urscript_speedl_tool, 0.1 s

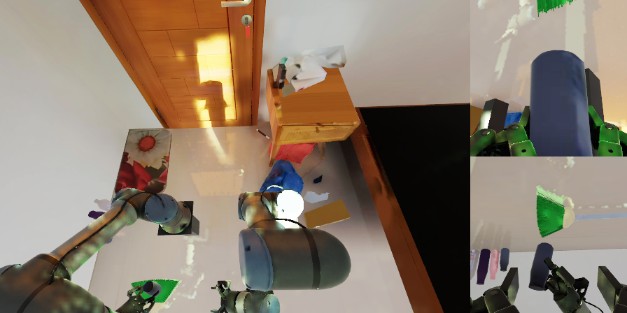R -115 1045 -153, -72 69 -2, 2 -1 -100, 76. L -429 1172 -131, 47 69 55, -80 7 59, 54. Camera 1429, -2 89 46, 100 2 0

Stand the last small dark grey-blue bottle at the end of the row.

speedl(in_tool([0.000, 0.000, 0.000, 0.00, 0.00, 0.00]), a=5) # right
rq_move(35) # right
speedl(in_tool([0.037, 0.278, 0.014, -0.78, 0.05, -0.62]), a=5) # left
rq_move(214) # left
